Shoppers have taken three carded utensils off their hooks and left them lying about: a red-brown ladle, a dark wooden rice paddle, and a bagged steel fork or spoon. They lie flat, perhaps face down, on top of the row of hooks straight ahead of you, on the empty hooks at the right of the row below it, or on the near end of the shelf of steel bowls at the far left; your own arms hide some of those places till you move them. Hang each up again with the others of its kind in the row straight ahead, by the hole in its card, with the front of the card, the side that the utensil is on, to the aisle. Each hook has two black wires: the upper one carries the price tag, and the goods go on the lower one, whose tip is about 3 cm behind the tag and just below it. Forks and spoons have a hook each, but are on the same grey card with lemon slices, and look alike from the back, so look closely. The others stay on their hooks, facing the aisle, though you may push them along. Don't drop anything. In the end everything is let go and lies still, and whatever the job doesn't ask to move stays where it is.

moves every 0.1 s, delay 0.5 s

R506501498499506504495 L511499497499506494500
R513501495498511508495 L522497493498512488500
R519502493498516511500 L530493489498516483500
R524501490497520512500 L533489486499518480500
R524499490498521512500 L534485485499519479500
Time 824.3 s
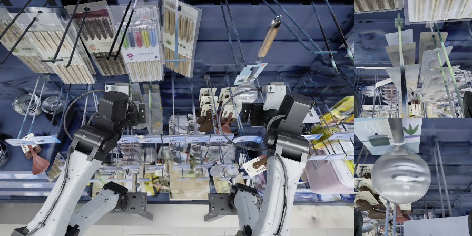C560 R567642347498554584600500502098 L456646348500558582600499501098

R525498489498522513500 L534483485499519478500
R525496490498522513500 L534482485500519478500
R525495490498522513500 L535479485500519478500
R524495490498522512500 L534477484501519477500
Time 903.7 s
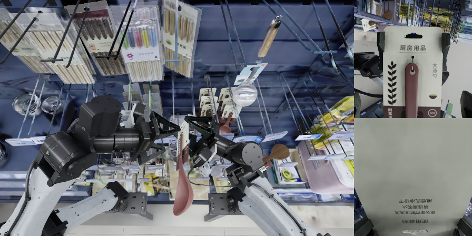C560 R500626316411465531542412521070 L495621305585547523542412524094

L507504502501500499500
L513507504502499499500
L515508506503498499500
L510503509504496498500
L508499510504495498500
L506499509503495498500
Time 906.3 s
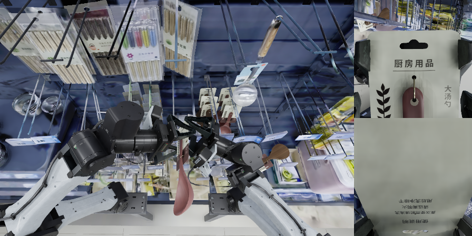C560 R500626316411466531542412521070 L505627307586546521542412522094

hold
hold
hold
hold
L500500499500500500495
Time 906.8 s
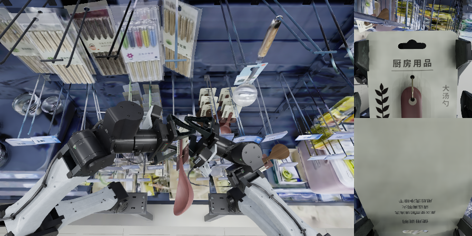C560 R500626316411466531542412521070 L505627307586546522542412521094

L500500499500500500495
L500500500500500500491
L500500501500500500491
L500501500500500500491
L500500499500500500491
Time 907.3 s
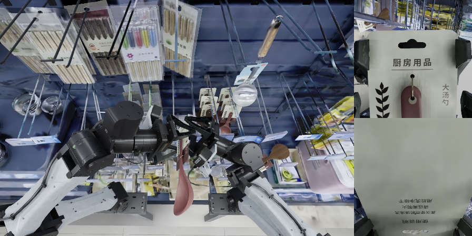C560 R500626316411466531542412521070 L505627307586546522542412521094

L501500500500500500491
L501501501500500500491
L500500500500500500491
L500500500500500500491
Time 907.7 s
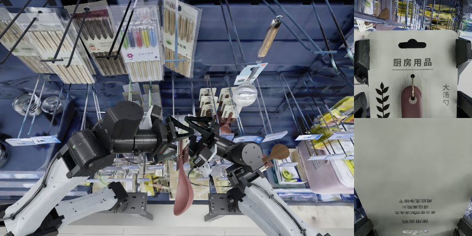C560 R500626316411466531542412521070 L505627307586546522542412522082

L500501500500500500495
L500501500500500500495
L500501500500500500495
L500502501500500500506
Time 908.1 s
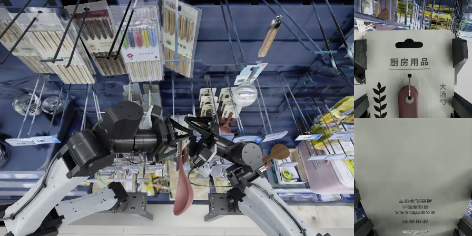C560 R500627316411466531541411522070 L505627307586546522542412521070

L500501500
L501501500
L501502500
hold
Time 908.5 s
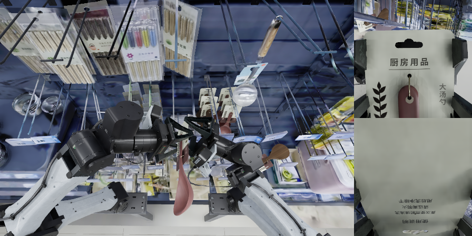C560 R500627316411466531541411522070 L505627307586546522542412521070

R500499500500500501525
R500499500501500501525 L501502500
R500499500500500500515
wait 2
R499502500
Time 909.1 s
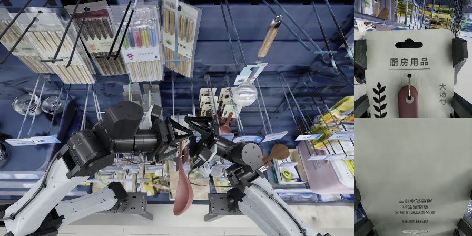C560 R500627316411466531541412522074 L505627307586546522542412521070

R504505495499497499500
R509507489498494499500
R517512487497494499500
R521516485496495499500
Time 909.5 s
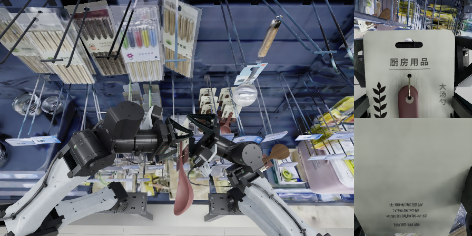C560 R500626316412465531542412521094 L505628307586547522542412522070

R523513495492500502500 L501498503508503499500
R523508504487503504500 L502498505515505498500
R525506512483506507500 L501502504521507498500
R529508517480509508500 L499503502524508497500
R531510517478510509500 L496504499525509497500
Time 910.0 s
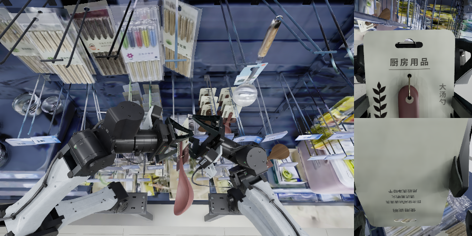C560 R504627315412465532543412521094 L505627307586546522542412522070

R532513518476510510500 L496505497525509497500
R532514517476509511500 L497509495524510498500
R532515517476509512500 L499513493523510498500
R532514515477509512500 L500518491522511499500
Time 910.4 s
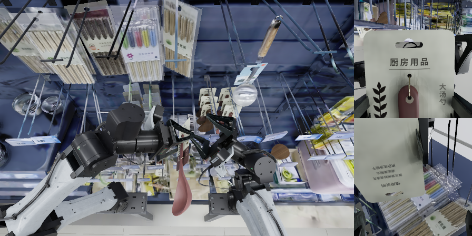C560 R513628317416464541548416524094 L506629307587545522543411512070

R531513513478509513500 L501520489522511499500
R532512510479509513500 L502522488521512499500
R531509508481509513500 L503524488521512499500
R532508506482510513500 L502525490521511499500
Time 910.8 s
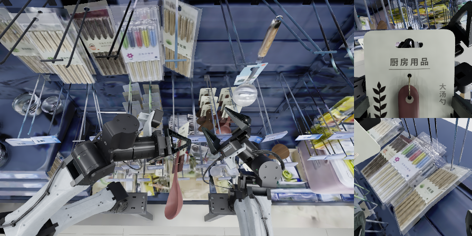C560 R526629325430466563562427529094 L504634306589539524543411487070

R531509505482509514500 L503525489521511499500
R532511503483509515500 L503524491521511499500
R532513502483509515500 L503525493521510499500
R533514501483509516500 L503525497521509499500
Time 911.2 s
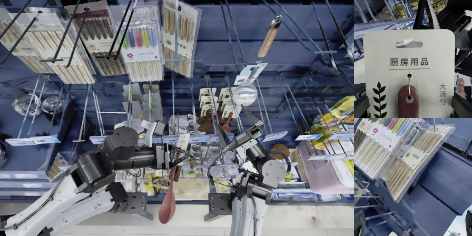C560 R539633331446473580575442532094 L503644302591536521542416466070

R533515500483509517500 L504526498522509499500
R535517498484509518500 L506527502522508500500
R535518495485508519500 L507527504522507500500
R535518492486508519500 L508527509523505500500
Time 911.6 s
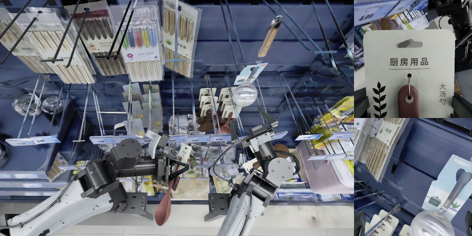C560 R552635333463481591586457526094 L504656299592536517539424448070

R533515489488508519500 L508527513523504501500
R518510492492503514500 L507515511518502500500
R518509489494503514500 L507514514518501500500
R522509487494504515500 L508515516519499501500
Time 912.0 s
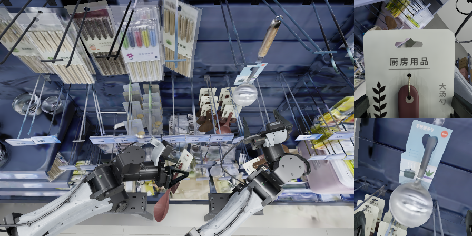C560 R566639334482491598595474515094 L505668298592537515537435433070

R519505488496504512500 L506513514515499501500
R520505487497504514500 L507512516516498502500
R520506486498504515500 L509508517518498501500
R517502488498503511500 L508504514515498500500
